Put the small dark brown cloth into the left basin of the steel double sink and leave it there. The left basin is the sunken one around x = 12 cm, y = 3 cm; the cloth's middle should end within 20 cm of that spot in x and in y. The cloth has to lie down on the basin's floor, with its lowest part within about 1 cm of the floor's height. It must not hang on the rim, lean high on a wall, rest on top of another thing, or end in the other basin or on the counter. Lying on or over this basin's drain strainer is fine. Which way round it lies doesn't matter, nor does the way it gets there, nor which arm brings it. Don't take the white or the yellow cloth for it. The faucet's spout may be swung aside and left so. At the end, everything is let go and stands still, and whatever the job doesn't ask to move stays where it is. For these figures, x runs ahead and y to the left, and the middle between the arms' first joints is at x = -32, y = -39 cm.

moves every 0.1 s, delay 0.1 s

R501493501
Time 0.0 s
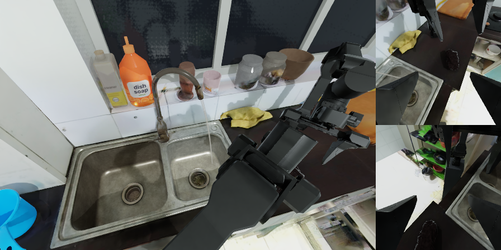C548 R579594305456564437418500558086 L557596299557565550565501424086

R503476504497500502500
R505453510494501505500
R510436517492501507500
R516428524490501507500
R519431529490500507500
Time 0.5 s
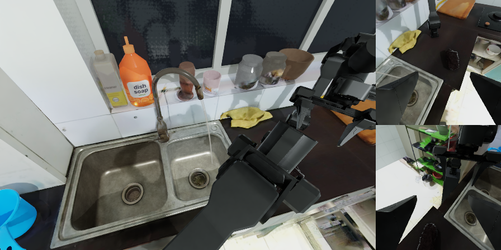C548 R582575310451556433419499558086 L557596299557565550565501424086

R521439531491500506500
R519453528493500505500
R514472519496501503500
R506489507
R501497501
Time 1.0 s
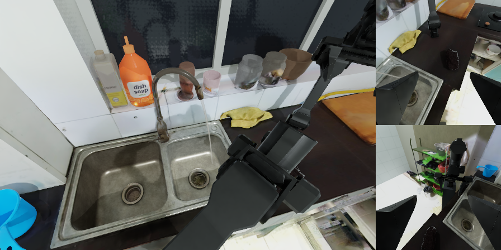C548 R590551322447543427419500559086 L557596299557565550565501424086

hold
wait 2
L502500501
L507501504499502502500
L514504508498503505500
L521507511498505507500
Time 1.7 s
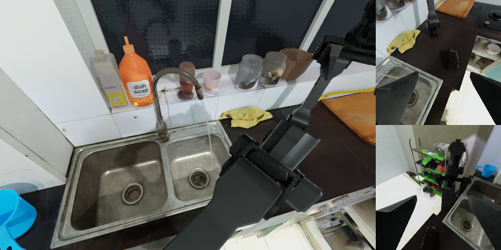C548 R589551322446543427420500559086 L558596300556567548564501423086

L527511513497507509500
L532515516496508510500
L536521518495509511500
L539527518494510512500
L539534518494511512500
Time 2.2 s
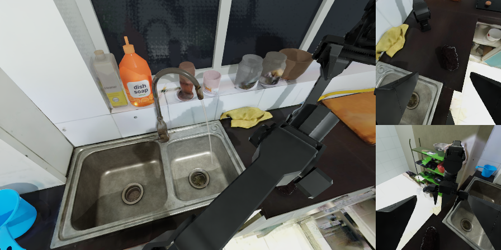C548 R589551322446543427420500559086 L571603306551578538554505416086

L539539516494511512500
L537544515494511512500
L534546513494511511500
L529547510494511510500
L524546507494509508500
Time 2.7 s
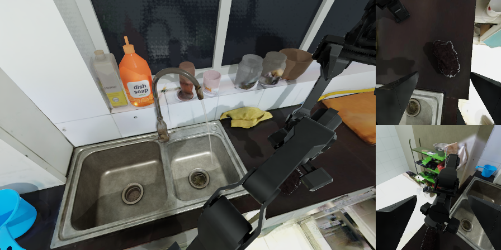C548 R589551322446543427420500559086 L591626314538591517534503406086

L520542504494508507500
L516537502495507506500
L510527502497505504500
L505515501498503502500
L503507500
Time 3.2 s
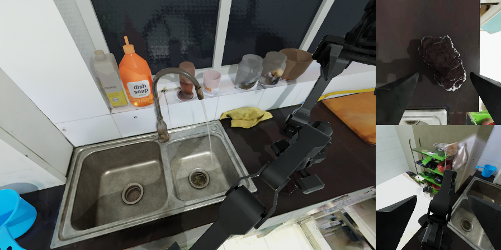C548 R589551322446543427420500559086 L598644316529595505523498403086

hold
hold
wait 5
L500504501500499500500
L499509500500497500500
L501511500
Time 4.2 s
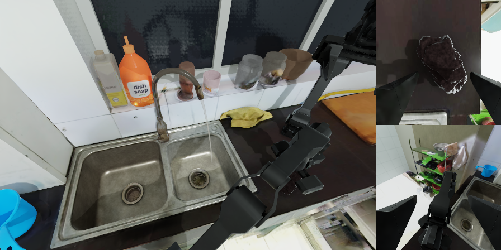C548 R589551322446543427420500559086 L599646316529596504523497403086

L502511501
L504510501
L503512501
L503508500
L502507500
